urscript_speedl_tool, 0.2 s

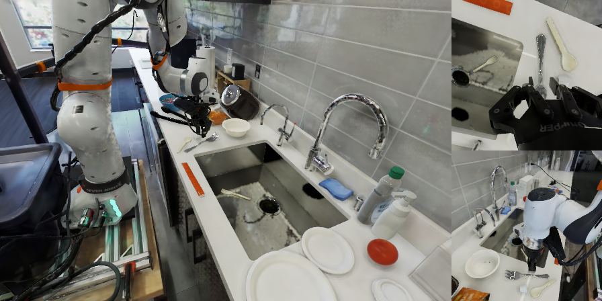R -94 543 926, 1 100 -2, -66 2 75, 41. Camera 787, 3 57 82, 100 -5 0

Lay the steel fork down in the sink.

speedl(in_tool([-0.010, 0.016, 0.028, -0.04, 0.01, -0.06]), a=5)
rq_move(138)
